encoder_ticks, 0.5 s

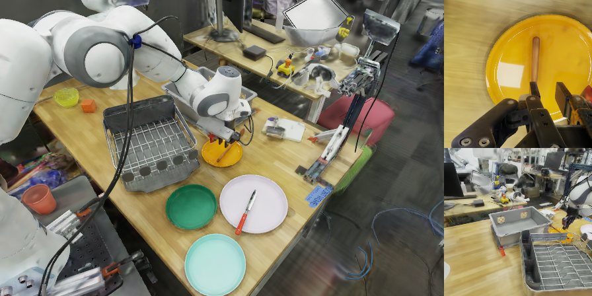R joints 8 49 -2 -94 13 145 -22, 682 83 79, 2 10 -99, -30 95 9, 25. Camera 200 -510 822, 44 55 -71, 78 -62 0
2137,2601,2021,979,2191,3696,1794,25

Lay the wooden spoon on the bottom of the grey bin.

2145,2622,2012,1004,2181,3700,1802,25
